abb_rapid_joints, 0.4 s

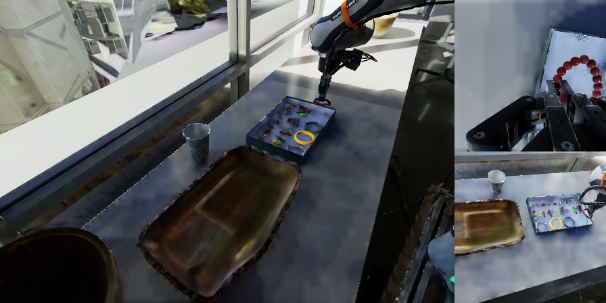R joints -20 25 -11 -106 4 131 -49, 552 -319 78, -3 -1 -100, -28 96 0, 11. Camera 203 568 574, 54 -53 -66, -72 -69 -4
MoveAbsJ [-20.0,25.5,-10.6,-105.5,3.9,130.7,-48.9], vmax, fine, tool0;
g_MoveTo 10.8;

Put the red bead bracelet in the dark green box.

MoveAbsJ [-19.1,22.6,-11.2,-111.8,5.4,135.2,-43.6], vmax, fine, tool0;
g_MoveTo 0.3;
